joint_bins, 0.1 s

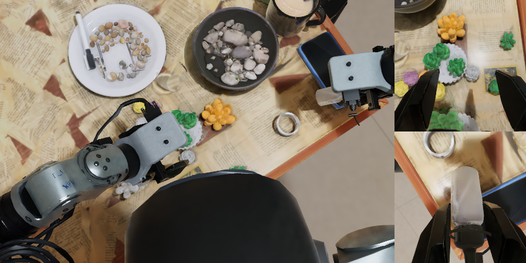R joints -21 -63 0 -3 -5 13 91, 228 -251 91, 3 35 -94, 99 -13 -1, 26. L joints -47 65 -37 -45 -70 63 -4, 194 36 99, 18 -62 -77, -95 -30 2, 56. Camera 101 18 732, 17 -3 -98, -20 -98 0

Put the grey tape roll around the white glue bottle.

124 122 138 116 122 125 128 48 128 128 128 128 128 128 128 177
